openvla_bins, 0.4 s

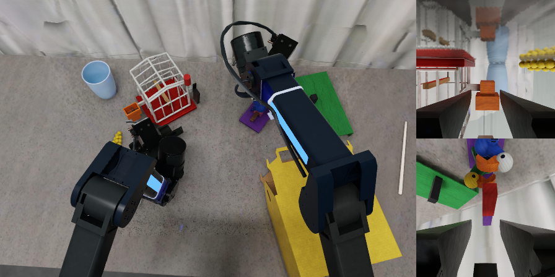R 159 -148 813, 36 -18 92, -82 -54 21, 33. L -179 -29 908, -49 -63 60, -85 49 -18, 41. Camera 873, -2 -39 -92

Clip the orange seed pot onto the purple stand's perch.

124 127 129 126 128 130 103 128 128 128 128 128 128 127
